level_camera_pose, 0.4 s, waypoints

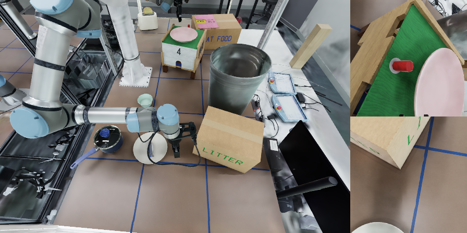R 4 754 329, 7 100 1, 13 1 -99, 88. L 41 613 1423, 14 73 -67, 13 -68 -72, 26. Camera 991, 0 82 57, 100 0 0
R501689332507600501513501401088 L510653606514573433513432428026

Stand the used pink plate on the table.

L510654603513572432514431429026
